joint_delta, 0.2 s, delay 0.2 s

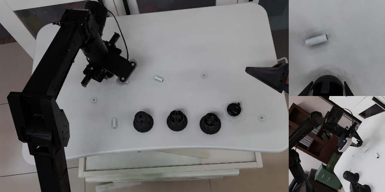R joints 5 96 46 65 -72 71, 354 -118 180, 26 97 4, 50 -10 -86, 49. L joints -7 123 117 -72 1 115, 440 246 32, 2 -5 -100, -87 49 -4, 35. Camera 0 11 849, 40 14 -90, 5 -99 -13

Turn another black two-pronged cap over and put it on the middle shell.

R536486485490516489501 L502413432529633472465
